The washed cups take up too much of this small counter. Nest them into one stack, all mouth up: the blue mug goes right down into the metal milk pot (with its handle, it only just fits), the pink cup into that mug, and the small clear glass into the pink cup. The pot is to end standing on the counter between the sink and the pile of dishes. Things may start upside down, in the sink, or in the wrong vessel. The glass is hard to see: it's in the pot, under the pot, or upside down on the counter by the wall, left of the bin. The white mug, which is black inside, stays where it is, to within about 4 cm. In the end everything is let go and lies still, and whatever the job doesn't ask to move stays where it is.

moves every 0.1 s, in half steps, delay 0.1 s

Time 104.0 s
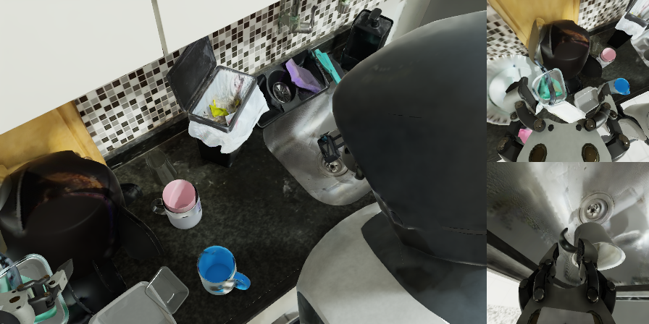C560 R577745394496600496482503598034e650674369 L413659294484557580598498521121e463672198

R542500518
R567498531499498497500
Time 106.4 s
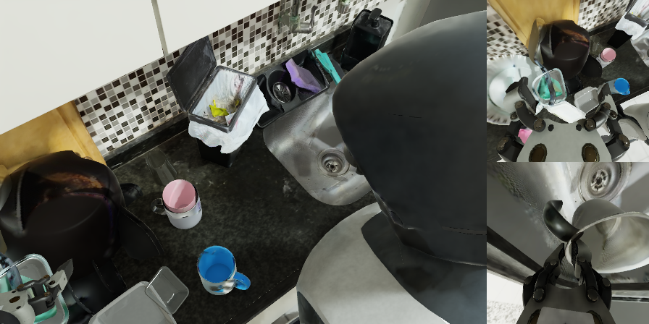C560 R592743399497600494475505597012e657664366 L413659294484557580598498521121e463672198

R431390469504474502490
R419390465503472504490
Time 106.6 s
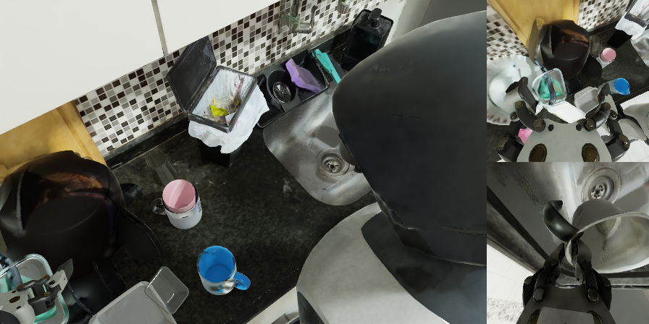C560 R586734395498600493468506594012e656662368 L413659294484557580598498521121e463672198

R423378462504470502490e457398548
R413358455504464500490e442368550
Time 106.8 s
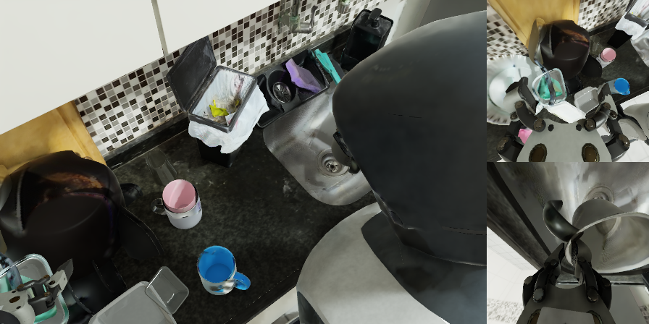C560 R581728393497600492462506592012e653658371 L413659294484557580598498521121e463672198

R402342446504458500490e426350551
R391342431508448497490e406344552
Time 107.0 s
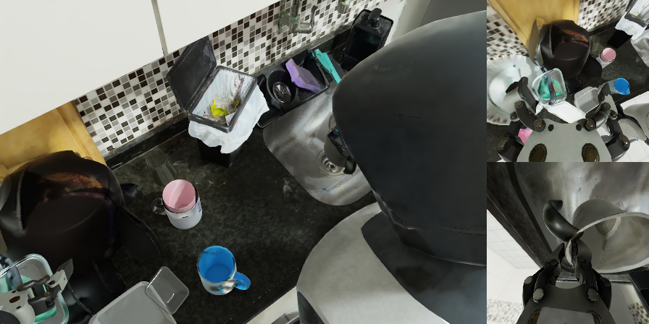C560 R572718387496599490451507587012e648650376 L413659294484557580598498521121e463672198

R385350422511440496490e388342548
R381388411511432496490e370360539
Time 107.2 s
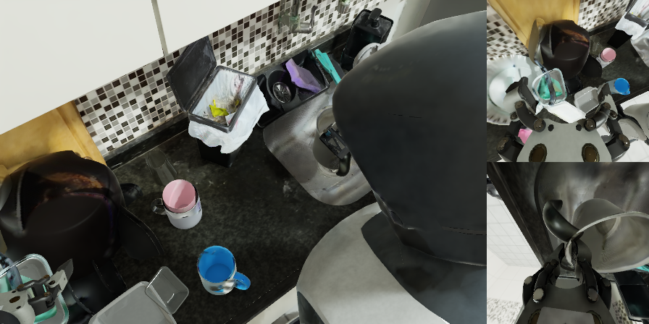C560 R564709380498599489440507580012e640641379 L413659294484557580598498521121e463672198

R388442414512432499490
R402494413505438498490
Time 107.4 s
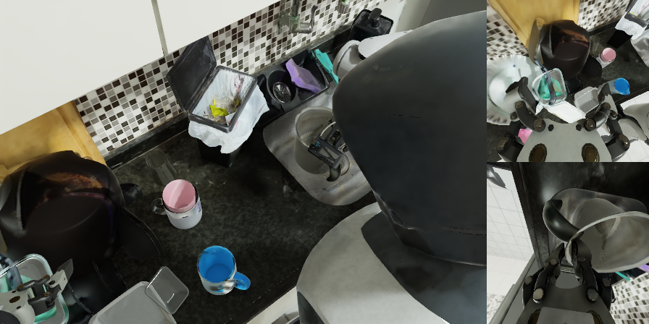C560 R550702369500600493419504559012e624629383 L413659294484557580598498521121e463672198

R404512409501440498490
R410518412499442497490
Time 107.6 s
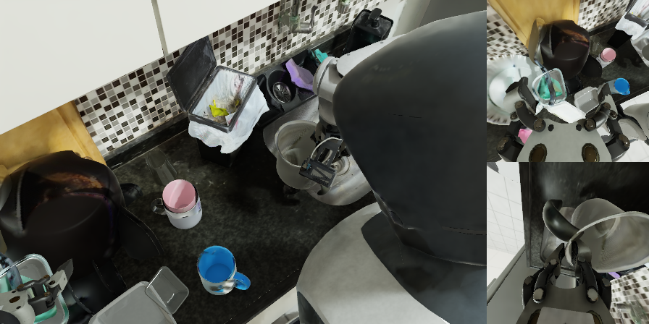C560 R543702363502600494411504546012e615628385 L413659294484557580598498521121e463672198

R411518414501444498490e368478492
R430514433500458500490e397476483
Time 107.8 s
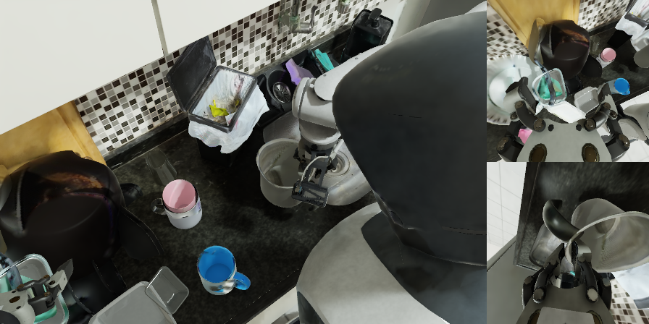C560 R534704354503600493404505528012e603626384 L413659294484557580598498521121e463672198

R450510451501468498490
R473504478503484499490
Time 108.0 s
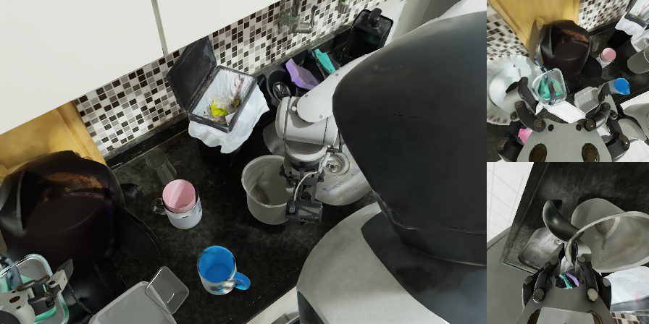C560 R529706349504600495401505515012e593624383 L413659294484557580598498521121e463672198

R490502488
hold
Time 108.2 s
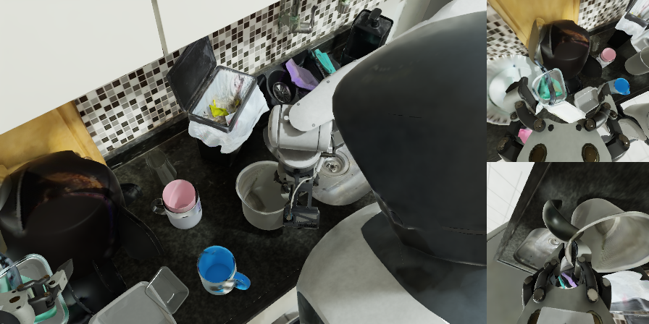C560 R528706348504600495401505514012e592624382 L413659294484557580598498521121e463672198

hold
hold
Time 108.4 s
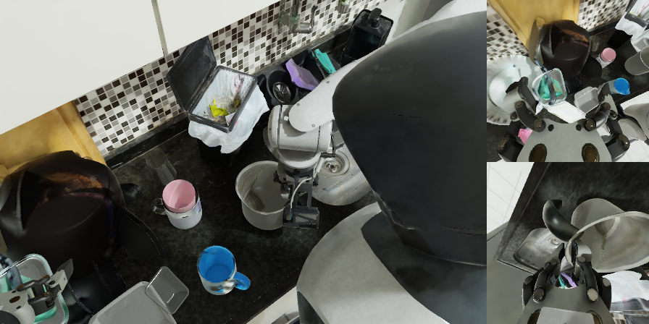C560 R528706349504600495401505514012e592625383 L413659294484557580598498521121e463672198

R498516499
R498532499501500503490
R502540496
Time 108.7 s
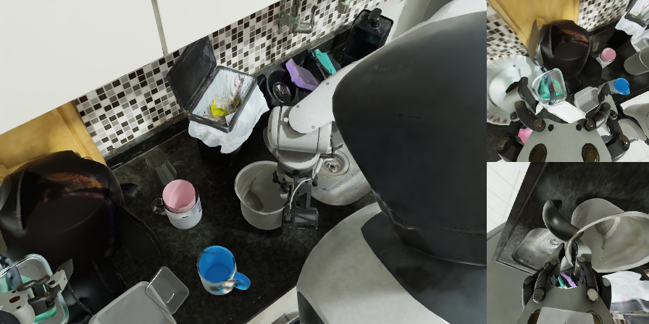C560 R527708349503600496401503514012e592626383 L413659294484557580598498521121e463672198

R504540497e497516505
R503530499e497504501
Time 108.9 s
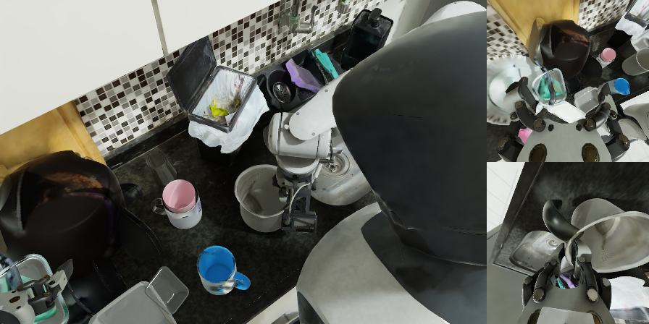C560 R527712348503600495401503514012e591628384 L413659294484557580598498521121e463672198

R504520500
R502510501499500502516
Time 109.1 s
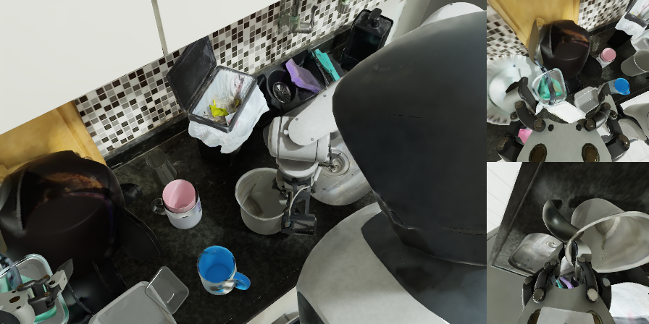C560 R527714349503600496401503514012e591629384 L413659294484557580598498521121e463672198

R501504498499500502516
R501500498500500500513
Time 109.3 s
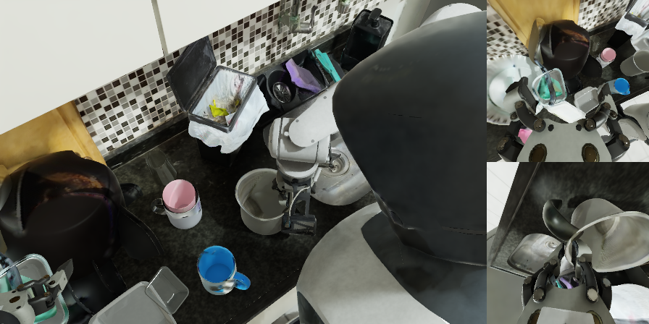C560 R527715349502600495401503515024e591629384 L413659294484557580598498521121e463672198

hold
hold
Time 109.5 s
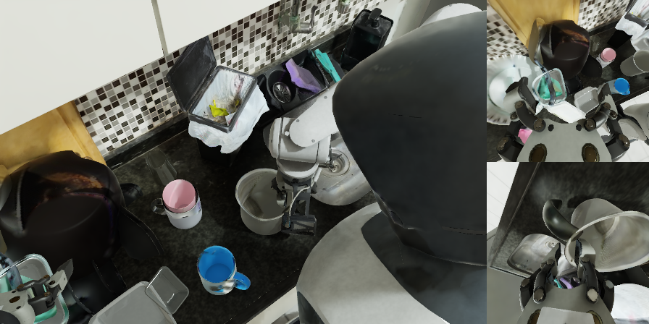C560 R527715348502600495401503514026e591629384 L413659294484557580598498521121e463672198

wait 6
R502476501 L522514506495512502491
R502452501 L543526512491524505491
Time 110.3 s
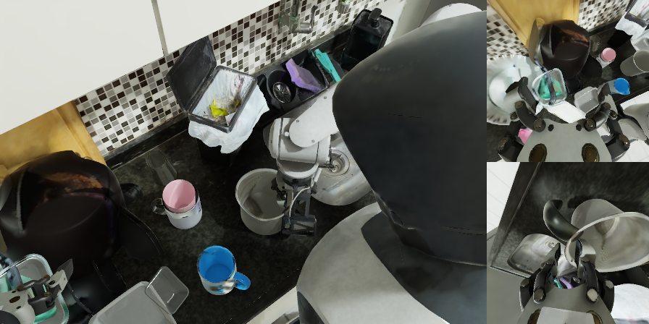C560 R528712348503600495401504514027e591627383 L416660295487559580599500516117e463672198

R509436522493518510500 L573548520484540506476
R522434542485534517500 L593562523479552507480
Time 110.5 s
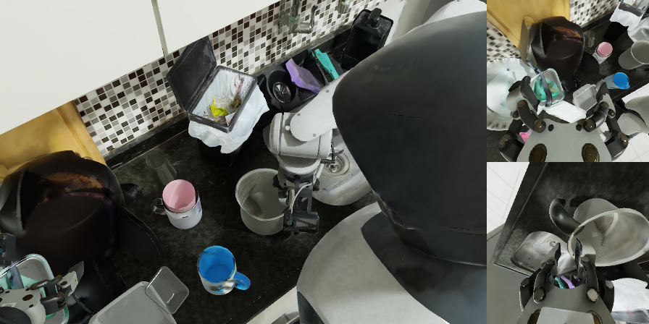C560 R529707349501600493402502518027e596625384 L421664296495562579600502504107e463671198

R538468563475554524500 L605570527475558510468e494458486
R548502575468566529500 L611574527475560510477e485444490
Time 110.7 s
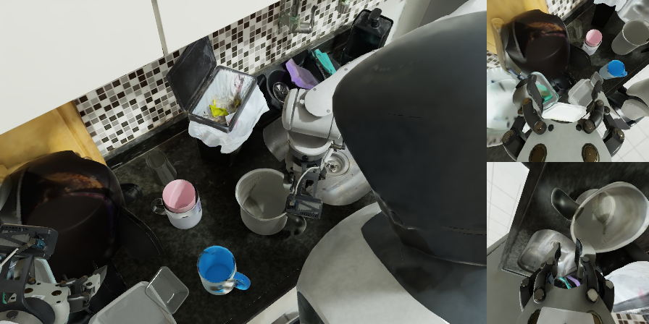C560 R532703355491599486406496534027e609627385 L432670300508568573598506483089e462668197

R560520578464570529500 L613580524471560510465
R561522576464570529500 L612578521470560512475
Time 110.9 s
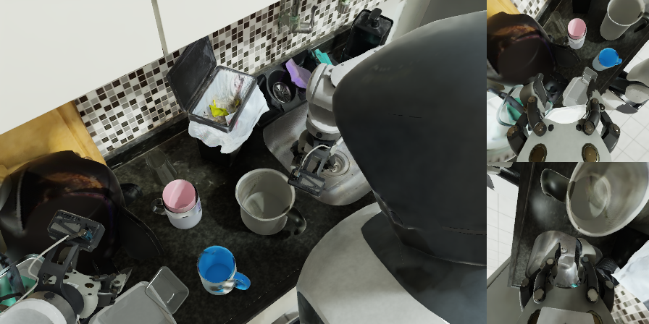C560 R538705365473593477422492562027e631636383 L446680303523577560590507457063e458661198

R559522575465568527500 L614578518467560517472
R559522575467566526500 L611582514464560520484
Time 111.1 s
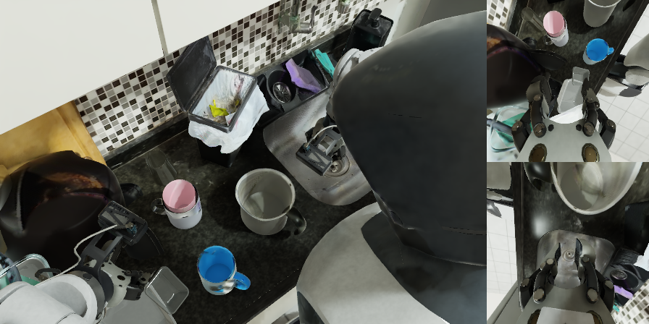C560 R544707372458587474438494578027e645644377 L458688306528585545578507438047e453653202

R547518563474556521500 L606584505460558527491
R540514551479544516500 L601584498457554533500
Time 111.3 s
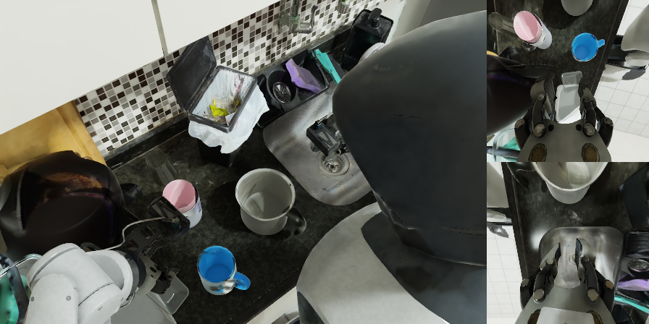C560 R547708377449582475451496587027e651647373 L465694307527591532567506426043e448645209

R520508528488522510500 L595580493458550535500
R509506513496508503500 L586576488458546535500
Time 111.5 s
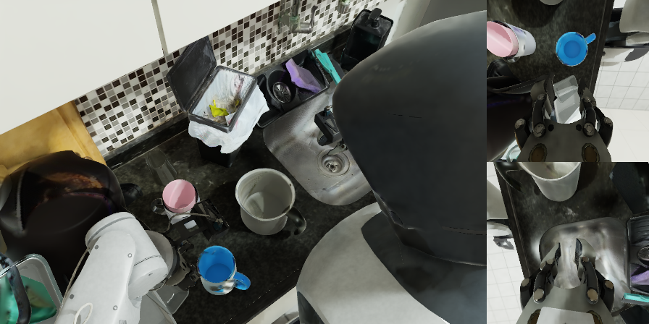C560 R550708380444579476459499591027e655649370 L475702307519597514554502416042e442632223

L566558488466536528500
L549542491476528522500
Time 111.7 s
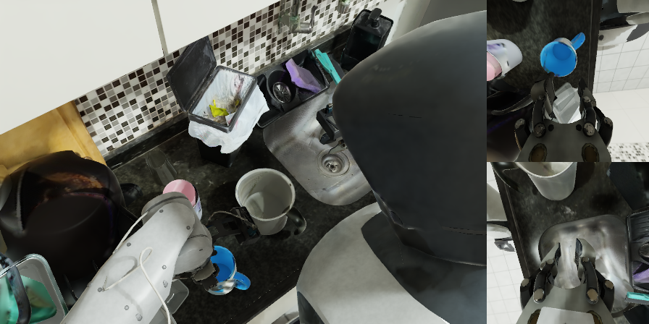C560 R550708380444579476459499591027e656650369 L483709305507600498540495409042e441621242

L524522496488514510500
L510508498496504503500
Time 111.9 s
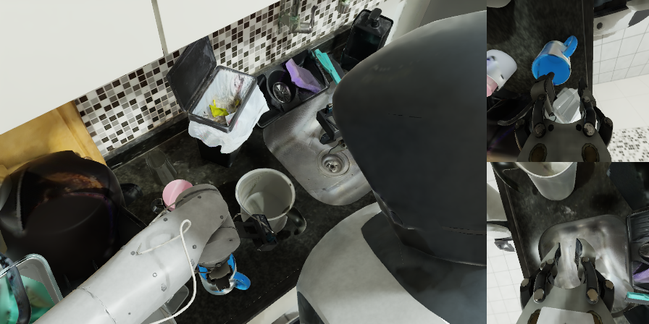C560 R550709380444579476459499591027e656650369 L485711305504600494537493407042e441618248

hold
hold
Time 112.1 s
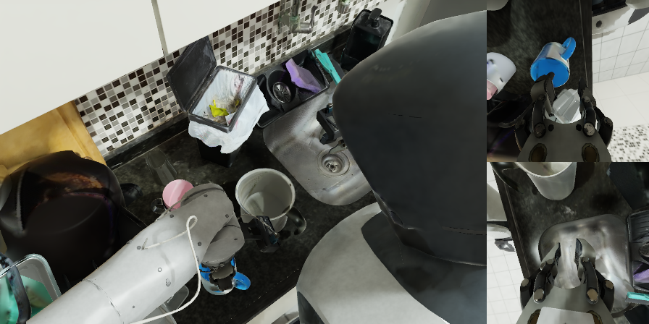C560 R550709380443579476459499591027e656650369 L485711305504600494537493407042e441618249

hold
hold
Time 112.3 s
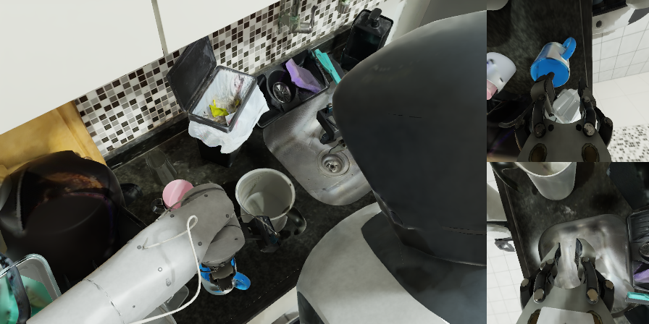C560 R550709380443579476459499591027e656650369 L485711305504600494537493407042e441618249

L500520500500502500500
L500540500
L503550495498502499500
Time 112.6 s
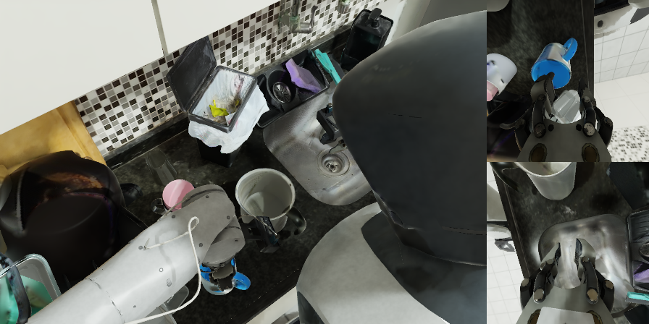C560 R550709380443579476459499591027e656650369 L485716306504600495536494407042e440620251

L503550495
L500530496498500499460
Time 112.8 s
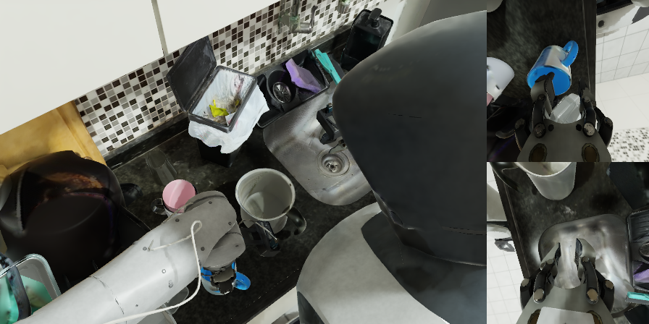C560 R550709380443579476459499591027e656650369 L486719306504600495535494407042e440622252

L499512497498500499460
L498502499500500500471
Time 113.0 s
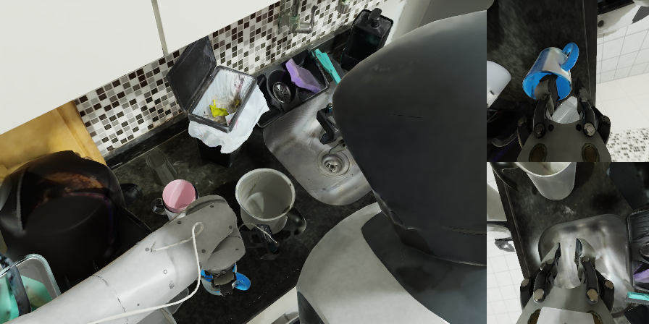C560 R550709380443579476459499591027e656650369 L486721305504600495535493407021e440622253

L498502499500500500480
L498502499500500500480
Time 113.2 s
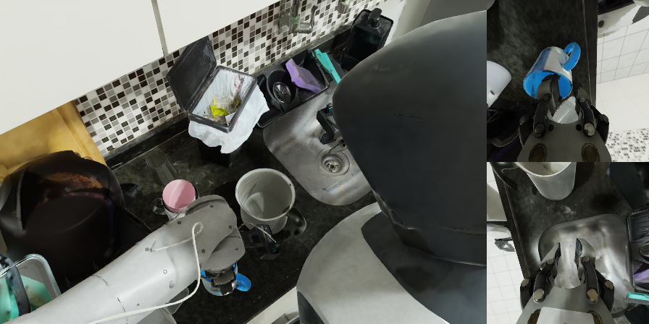C560 R550709380443579476459499591027e656650369 L486721305504600495535494407021e440622253

L498502499500500500480
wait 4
L500482500
L500462500
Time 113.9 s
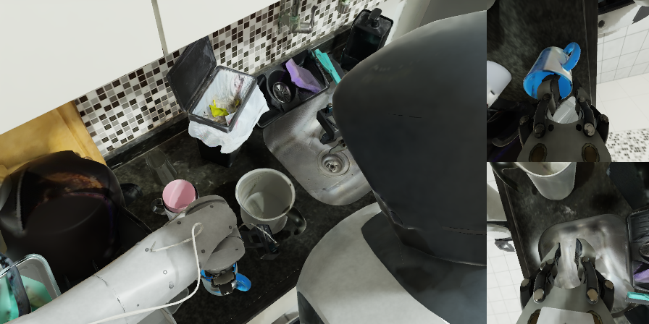C560 R550709380443579476459499591027e656650369 L486720304505600494536492407021e440622252

L509430522495494497490
L522410542487490494490
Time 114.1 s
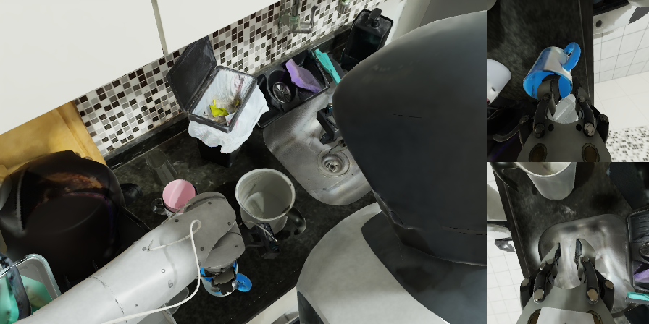C560 R550709380443579476459499591027e656650369 L487714304507599490537488408021e441619253

L528400565486488493490
L537398571483484489490
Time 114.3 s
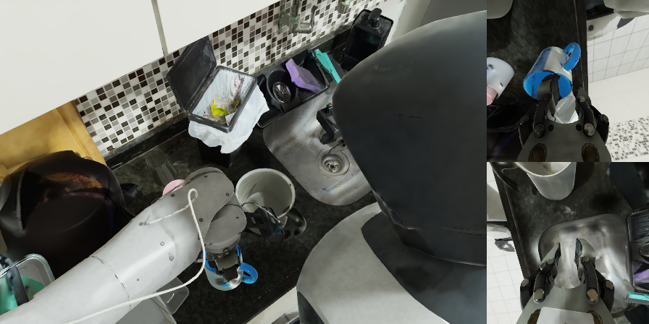C560 R550709380443579476459499591027e656650369 L490704309511598484541481411021e444613258

L542400578482480491490e570420572
L542404583484478492490e581420571
